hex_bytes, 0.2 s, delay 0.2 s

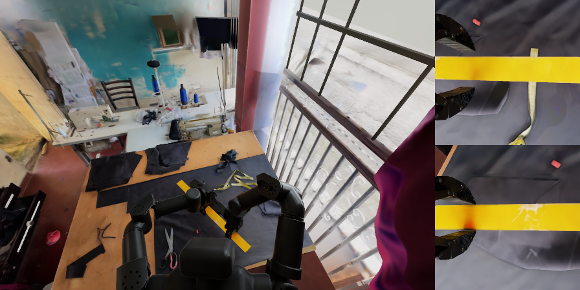R 49 1160 389, 0 100 0, 71 0 71, 47. L -95 1148 537, 0 100 0, 70 0 71, 64. Camera 1246, -2 72 69, 100 3 0

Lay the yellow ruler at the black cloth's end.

800800800800800800FC47FB7FD837800800800645
